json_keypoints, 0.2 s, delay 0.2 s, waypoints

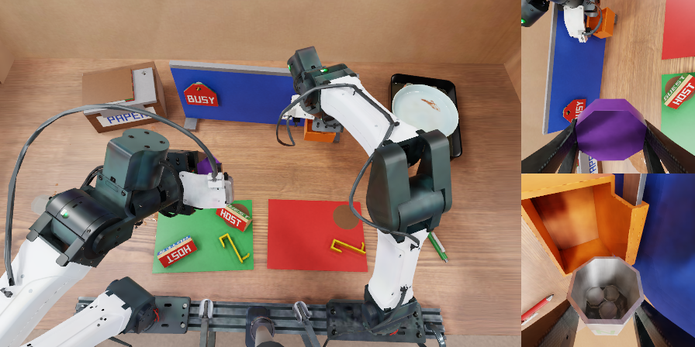R 445 -185 140, 40 -46 -79, 86 -10 50, 46. L 228 103 264, 64 -43 -64, -73 -6 -68, 54. Camera -47 1 799, 45 0 -89, 1 -100 1
{"right": {"points": [396.7, -129.6, 234.3, 416.6, -182.1, 123.2, 473.5, -188.7, 156.2]}, "left": {"points": [151.4, 154.1, 340.4, 201.4, 100.4, 238.6, 254.8, 105.0, 288.9]}}

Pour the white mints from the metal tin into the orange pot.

{"right": {"points": [398.7, -95.9, 215.1, 438.3, -180.2, 138.8, 455.7, -178.5, 148.6]}, "left": {"points": [152.6, 153.4, 340.6, 216.3, 101.7, 251.4, 240.8, 103.6, 274.1]}}
